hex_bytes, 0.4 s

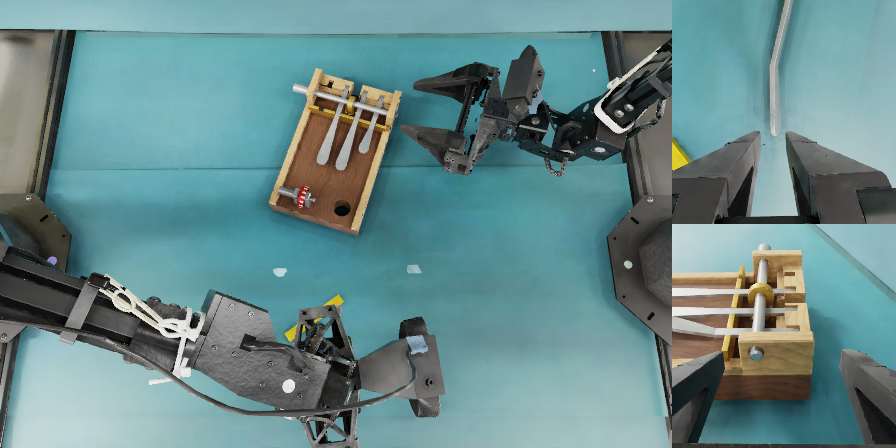R 110 628 357, -94 13 32, 32 0 95, 60. L -2 639 -4, 13 99 2, 12 0 -99, 13. Camera 685, 0 96 28, 100 0 0

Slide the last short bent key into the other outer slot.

7FC801803800800800162800800800800800800D27
